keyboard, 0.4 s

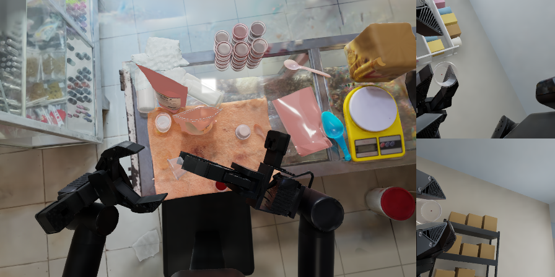R -38 439 13, -87 -41 27, -36 90 23, 34. L -91 445 -9, 86 -48 18, 38 36 -85, 103. Camera 717, 1 99 13, 100 -1 0

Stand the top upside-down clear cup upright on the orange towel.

R> x2 L> d6 r3 w1 x39
